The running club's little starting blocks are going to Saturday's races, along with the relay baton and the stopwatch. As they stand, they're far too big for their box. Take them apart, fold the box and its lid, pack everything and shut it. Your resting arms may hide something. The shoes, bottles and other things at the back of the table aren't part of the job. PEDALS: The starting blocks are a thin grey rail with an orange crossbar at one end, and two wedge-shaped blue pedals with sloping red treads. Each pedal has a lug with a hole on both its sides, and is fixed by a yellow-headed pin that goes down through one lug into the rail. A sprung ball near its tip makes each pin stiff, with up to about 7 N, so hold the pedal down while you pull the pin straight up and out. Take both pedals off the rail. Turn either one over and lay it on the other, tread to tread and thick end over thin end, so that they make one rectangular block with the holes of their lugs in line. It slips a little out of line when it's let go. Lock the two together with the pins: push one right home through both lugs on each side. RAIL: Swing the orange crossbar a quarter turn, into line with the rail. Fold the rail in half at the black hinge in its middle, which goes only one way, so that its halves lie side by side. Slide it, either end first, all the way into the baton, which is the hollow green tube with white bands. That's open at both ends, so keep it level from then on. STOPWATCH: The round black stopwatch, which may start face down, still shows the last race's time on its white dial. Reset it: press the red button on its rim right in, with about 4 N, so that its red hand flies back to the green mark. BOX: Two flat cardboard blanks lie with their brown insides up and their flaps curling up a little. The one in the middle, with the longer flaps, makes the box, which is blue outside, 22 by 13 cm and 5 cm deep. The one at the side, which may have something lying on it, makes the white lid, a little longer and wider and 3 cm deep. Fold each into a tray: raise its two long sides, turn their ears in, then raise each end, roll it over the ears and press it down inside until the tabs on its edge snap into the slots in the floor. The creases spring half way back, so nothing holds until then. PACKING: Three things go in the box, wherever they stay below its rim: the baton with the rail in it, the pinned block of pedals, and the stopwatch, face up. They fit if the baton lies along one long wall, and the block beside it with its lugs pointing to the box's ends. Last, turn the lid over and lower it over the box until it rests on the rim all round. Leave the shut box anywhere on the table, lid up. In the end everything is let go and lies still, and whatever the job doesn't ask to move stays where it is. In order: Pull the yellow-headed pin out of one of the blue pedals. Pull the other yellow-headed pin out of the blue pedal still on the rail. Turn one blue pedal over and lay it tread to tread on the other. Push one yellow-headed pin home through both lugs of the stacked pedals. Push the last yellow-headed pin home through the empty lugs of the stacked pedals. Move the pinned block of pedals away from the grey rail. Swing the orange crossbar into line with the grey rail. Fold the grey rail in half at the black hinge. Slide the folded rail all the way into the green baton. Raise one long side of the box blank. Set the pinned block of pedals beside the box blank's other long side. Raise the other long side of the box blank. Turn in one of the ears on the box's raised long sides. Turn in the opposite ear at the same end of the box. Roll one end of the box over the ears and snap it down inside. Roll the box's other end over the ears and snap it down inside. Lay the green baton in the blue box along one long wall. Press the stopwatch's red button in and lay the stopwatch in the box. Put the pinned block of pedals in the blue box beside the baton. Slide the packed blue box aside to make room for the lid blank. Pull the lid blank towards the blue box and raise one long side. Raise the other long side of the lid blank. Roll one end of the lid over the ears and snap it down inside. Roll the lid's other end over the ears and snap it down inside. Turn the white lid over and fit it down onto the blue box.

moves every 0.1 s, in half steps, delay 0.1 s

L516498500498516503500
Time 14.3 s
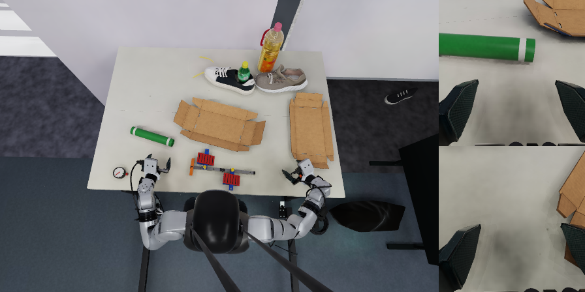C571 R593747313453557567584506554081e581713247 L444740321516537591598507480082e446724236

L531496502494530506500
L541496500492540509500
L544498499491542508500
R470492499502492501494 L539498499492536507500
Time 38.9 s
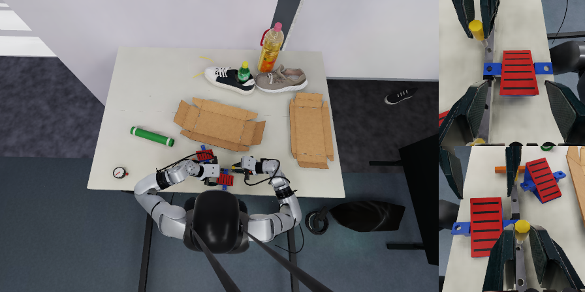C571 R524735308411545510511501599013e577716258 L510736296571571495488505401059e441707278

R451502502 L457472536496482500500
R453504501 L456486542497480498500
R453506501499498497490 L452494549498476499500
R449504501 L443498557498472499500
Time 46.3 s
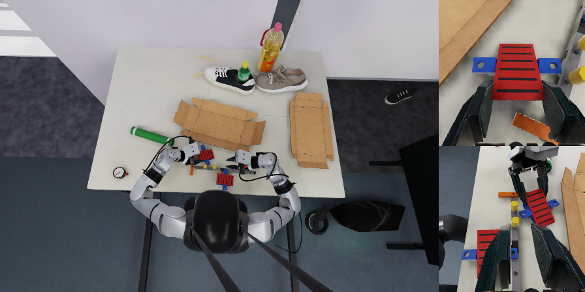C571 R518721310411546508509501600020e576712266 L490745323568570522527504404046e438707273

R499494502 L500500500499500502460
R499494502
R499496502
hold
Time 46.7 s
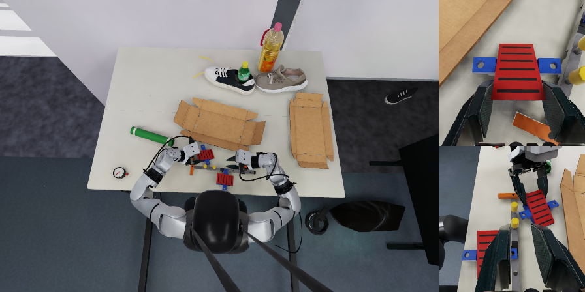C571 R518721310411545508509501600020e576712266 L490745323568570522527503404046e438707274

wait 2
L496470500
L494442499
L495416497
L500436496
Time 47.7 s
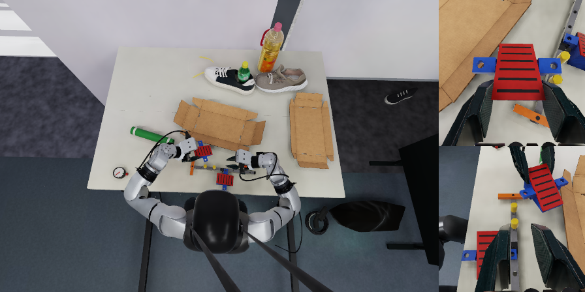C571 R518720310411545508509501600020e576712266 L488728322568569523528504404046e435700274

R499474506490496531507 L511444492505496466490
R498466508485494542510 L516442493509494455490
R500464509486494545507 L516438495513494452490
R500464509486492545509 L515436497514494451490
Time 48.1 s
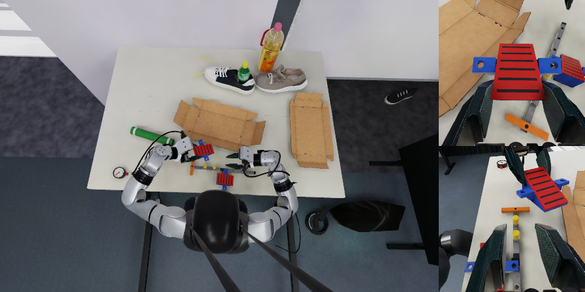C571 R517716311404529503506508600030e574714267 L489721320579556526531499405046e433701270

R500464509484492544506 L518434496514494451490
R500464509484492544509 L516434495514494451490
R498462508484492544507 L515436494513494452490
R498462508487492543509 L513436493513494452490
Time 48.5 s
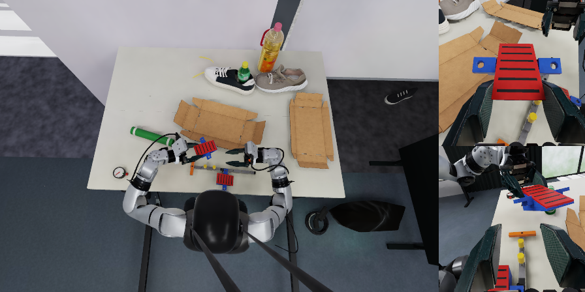C571 R517711313400503498498517598040e570718268 L492712319590530532535495406046e433707265

R498462508487492543507 L513436493513494452490e519546479
R499462506486492545509e485506510 L514440492511494451490e523548479
R499462506486492545507e486504508 L511442492510492453490
R497462505486490545509 L508444491510492453490
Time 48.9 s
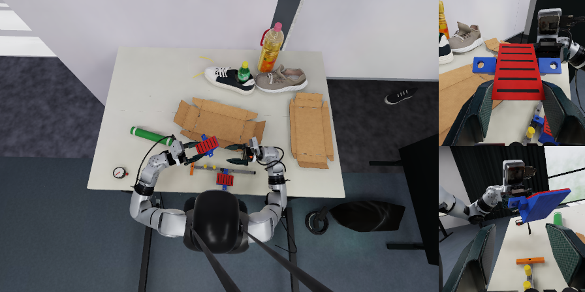C571 R516705315403476495489524597051e566720270 L494703318593502538538491408046e437715261

R494462506484490544506 L510444487510494453490
R495462504485490542509 L510444487510494453490
R497462505487490543507 L511446488510494453490
R499464506487490543509 L511448488510494453490
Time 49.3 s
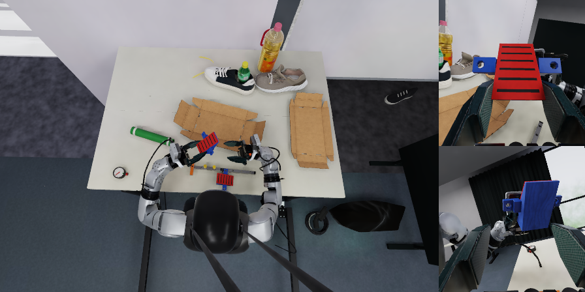C571 R516699316413451495478528594062e562722272 L496695317587475542539485409046e442722258

R497466505486490541506 L512450486510496453490
R499476502491494527500 L513452485509496455490
R498486499497496514500 L511456485507496458490
R497494498500496504500 L510470487507498472490
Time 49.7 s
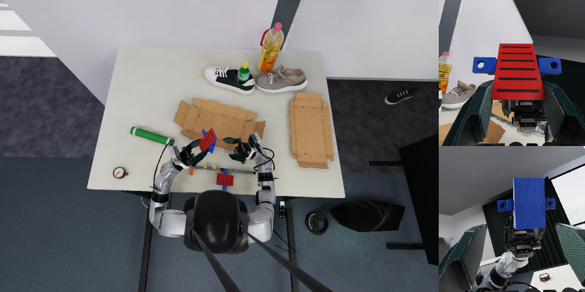C571 R516694318426433496470528591069e557724273 L497686316575450543538479410046e451728256

R475480495e502496505 L511470488507498472490
R457464492e495496509 L514464487506498464490
R460470489 L512472486506498473490
R478484490 L509486489504500489490
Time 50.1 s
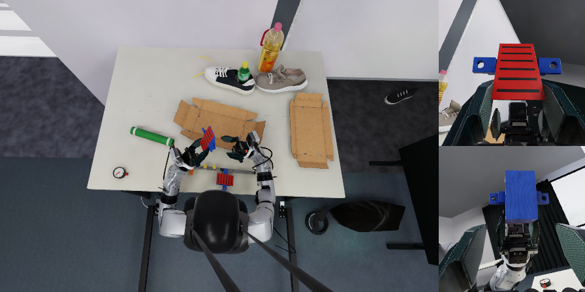C571 R513690318427432496470528591069e557723273 L498680315562435544537475410046e458731256

R488496493 L507496492
R489498491 L506498494
R491498492 L507498492
R491498492 L507498492
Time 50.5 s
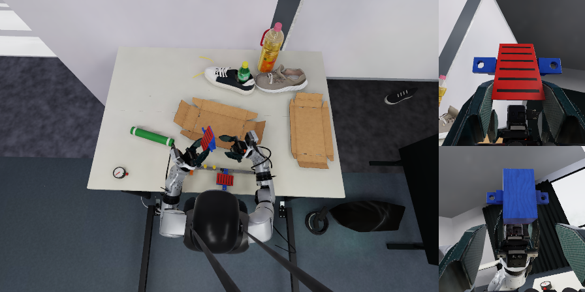C571 R511689318427432496470528591069e557723274 L498679314560433543537475410046e459732256

R494498494 L506500494
R495500497
hold
hold
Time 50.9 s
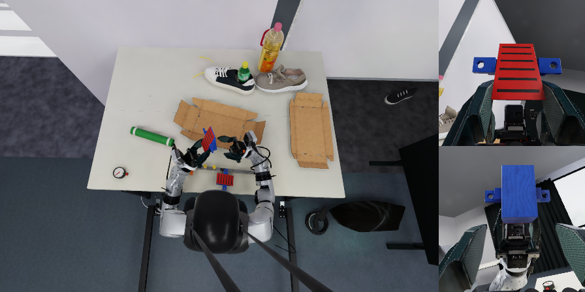C571 R510689317427432495468527591069e556723274 L499679314560433543536475410046e460732255

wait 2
R484486500499500502500
R466470499498500503500
R463464497
R468470496498498503500
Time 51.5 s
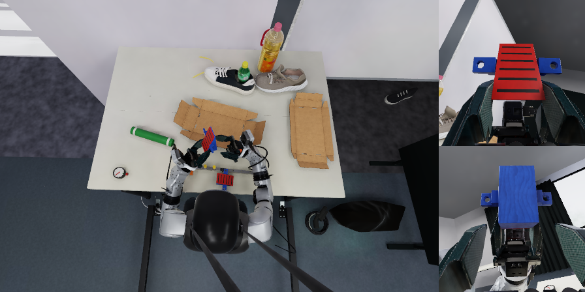C571 R507686317428431495468527590069e555723275 L499679314560432542536475410046e460732255

R474476497
R476478498
R485486498
R492494498
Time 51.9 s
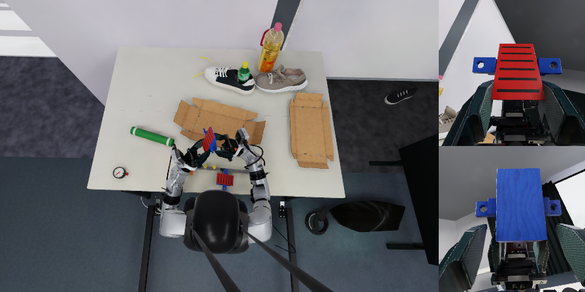C571 R502682317429430495467528590069e552723276 L499679314560432542536475410046e460732255

hold
hold
R500500500500500500460
R500500500500500500460
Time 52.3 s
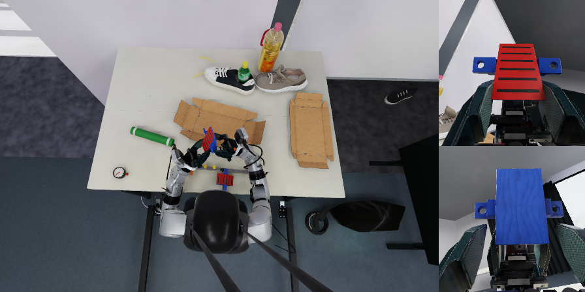C571 R502681317428430495467528590062e552723276 L499679314560432542536475410046e460732255

R500500500500500500460
R500500500500500500460
R500500500500500500460
R500500500500500500460
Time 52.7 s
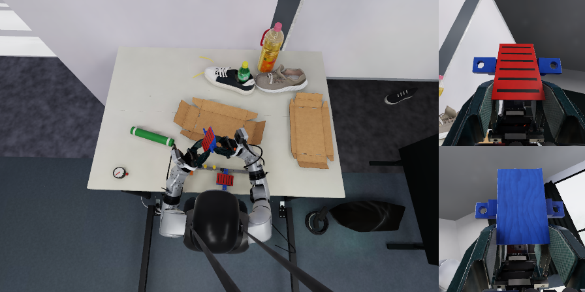C571 R502681317429430495467527590045e552723276 L499679314560432543536475410046e460732255

hold
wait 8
L500500500500500500525
L500500500500500500525
L499500502500500500520
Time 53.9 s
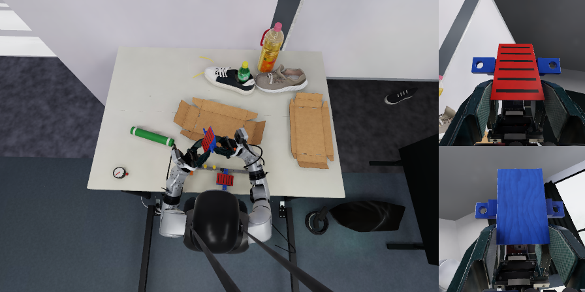C571 R501681317428430495467528590045e552723276 L499679313560432542536475410058e460732255

hold
hold
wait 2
L484516488
L469534478
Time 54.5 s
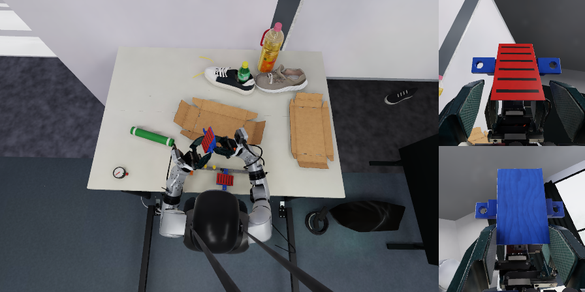C571 R501681317428430495467528590045e552723276 L498680313560432542536475410069e459732254

L458544472
L455540470
L470538481502506513500
L484536491500510528500
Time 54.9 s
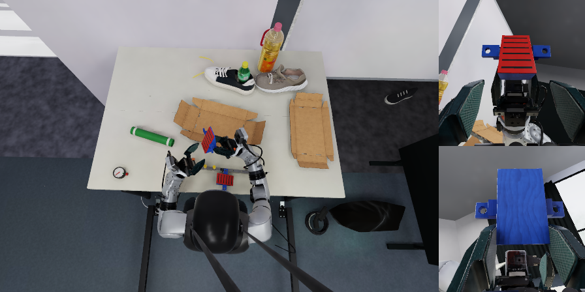C571 R501681317428430495467528590045e552723276 L492687309562434543536476410069e456731247

R506516494503502486490 L492536498499512538493
R512532486508502470490 L493536501496512539493
R514544480511502460490 L491536500495512541492
R512546479510502458490 L491538500497512542495
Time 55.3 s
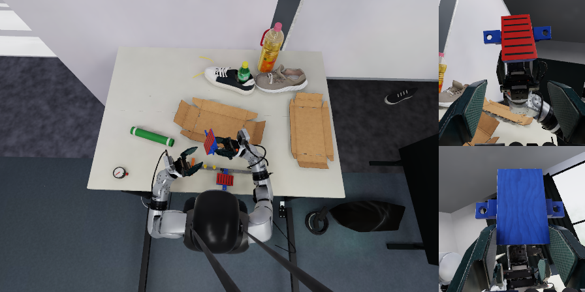C571 R503684316422438494471528591045e556722275 L491694308578450537534484407062e448727247

R512548479510502458490 L490540501497512542493
R514548480510502458490 L491540504499510543495
R515548481512502458490 L491542504498510545493
R517548482512502458490 L490540501498510545495
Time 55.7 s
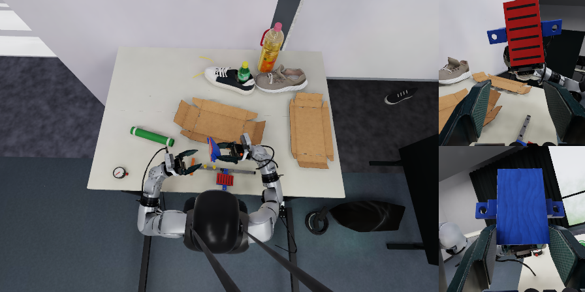C571 R506692312408461491479528594045e564719273 L491701308591473530529491405053e441722250

R517548482510504458490 L489540503497510542494
R517548482510504458490 L489542503497510542500
R519546483510504458490 L489542503496510544494
R520546486512504458490 L489542503498510545495
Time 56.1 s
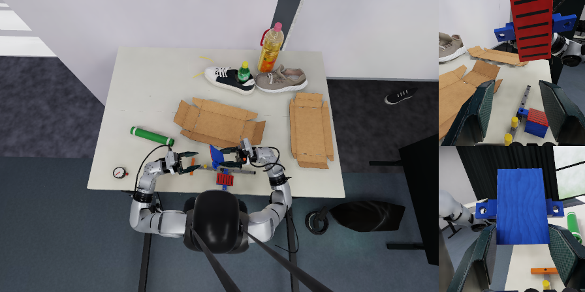C571 R509700308401486490487526596045e571715270 L490708308597498523523497403046e436716253

R520548486512506458490 L489542503498510545493
R520548486512506458490 L488542505498510545495
R521548487510506458490 L486542504498510545493
R523546488510506458490 L486542504498510545495
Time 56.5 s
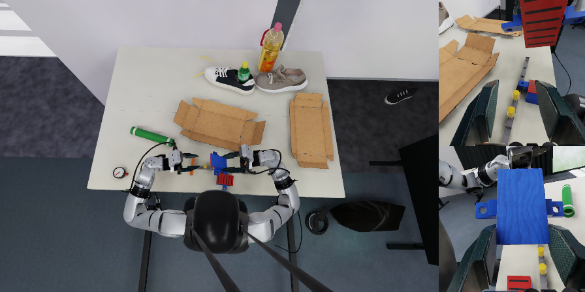C571 R512707305401512491494521598045e576711268 L490715308596525514514502401037e433710258

R522548489512508458490 L489544503497508542494
R522548489512508458490 L491546504498506540500
R524548490513508457490 L500552504499504527500
R525548491513508457490 L509558505500502516500
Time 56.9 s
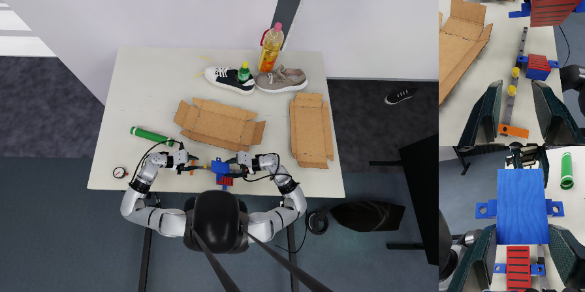C571 R515715301407537494500515599045e580706265 L490723307588548507507503400031e432706262

R525548491513508457490 L517564510501498507500
R525546491512508458490 L521564512
R526548494511508460490 L512540511
R525550496513508461490 L500516509
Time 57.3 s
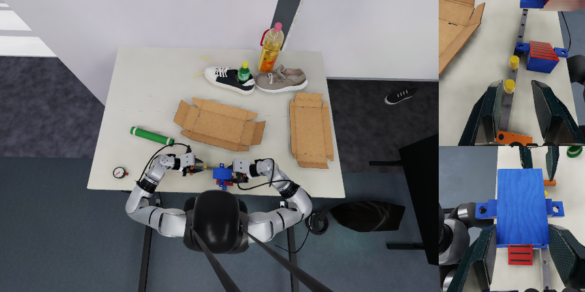C571 R518722297419559498503508600045e582702264 L494734307586551505505502400030e434710264

R520552502510508474490 L492500509
R515550506506506485490 L494498510
R513544510504506493490 L494498510
R509534512505506496490 L495496509
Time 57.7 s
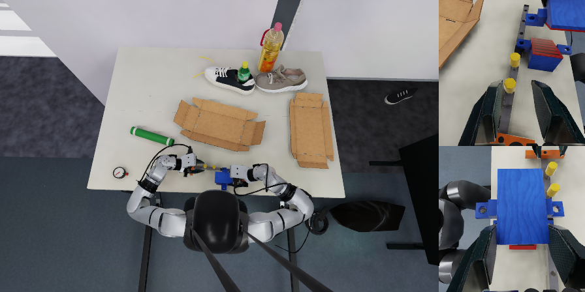C571 R521731295428570501505504600045e583702263 L494735307585552505505502400030e435711264

R508528514504506497490 L496494507
R507524513504506497490 L497494505
R507522513504504497490 L498498503
R508520511
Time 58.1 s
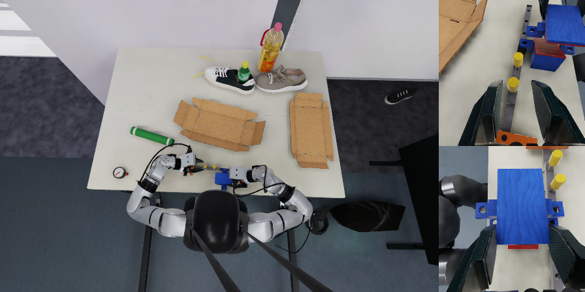C571 R521735296429570501506504600045e582704261 L493735308585552507506503400030e435711264

R508520511
R508520511503506499490
R508514511503506499490
R508508511503506499490
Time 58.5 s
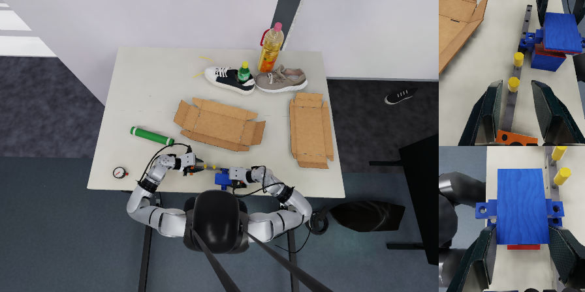C571 R521738296429570502506503600045e582705261 L493735308585552507506503400030e435711264

R508504511
R508504511
R508504509
R508504509
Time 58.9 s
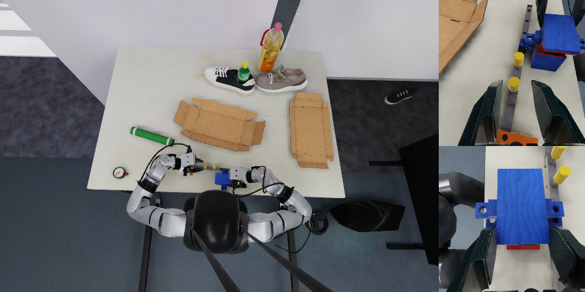C571 R521739296429570502506503600045e582705261 L493735308585552507506503400030e435711264

R507502508
R505500507
R503500504
hold
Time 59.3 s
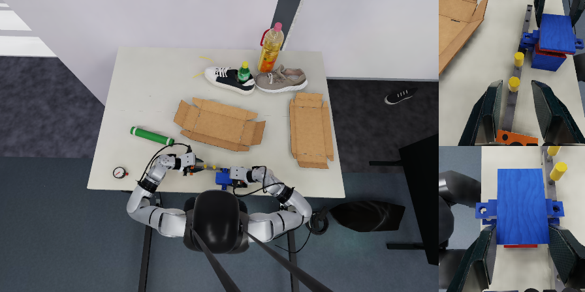C571 R521739297429570504508503600045e582705260 L493735308585552507506503400030e435711264

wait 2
R505504498500500496490
R511508497499500493490
R508508498
R502510497
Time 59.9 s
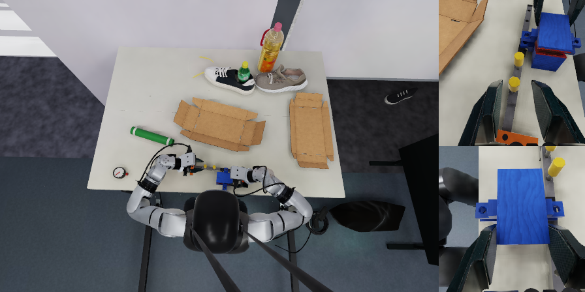C571 R523740297431572505509502600045e583705260 L493735308585552507506503400030e435711264

R498514495
R497510496
R497506498
hold
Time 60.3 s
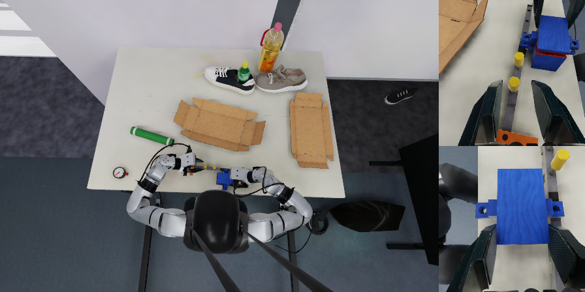C571 R523741297432573505509502600045e583705260 L493735308585552507506503400030e435711264

R497502501
R496502503
R496500503
R496500503
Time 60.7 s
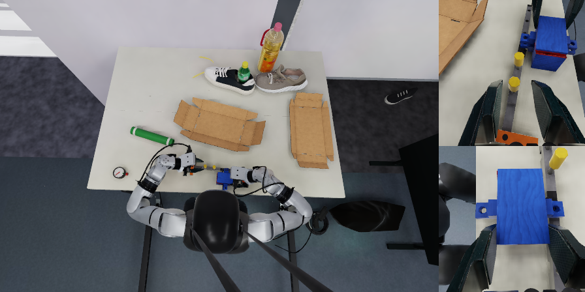C571 R523741298432573505509502600045e582705260 L493735308585552507506503400030e435711264

R498500503
R497502501
R496504495
R496502495
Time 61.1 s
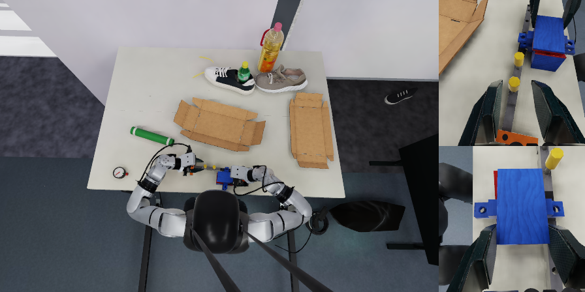C571 R523741298432573505509501600045e582705260 L493735308585552507507503400030e435711264

R496502495
R495502493
R497502494
R497502494
R497502496
R497502496
R499502497
hold
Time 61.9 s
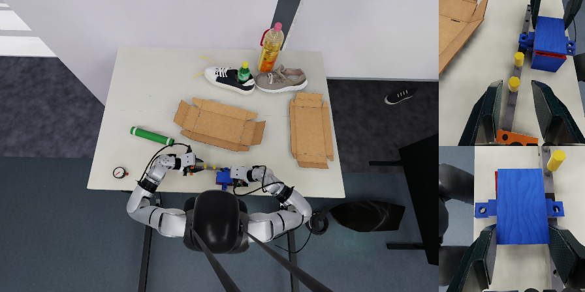C571 R523741298431572505508501600045e582706260 L493735308585552507507503400030e435711264

hold
R499490497
R498480495
R499484497
R501490503
R502496505
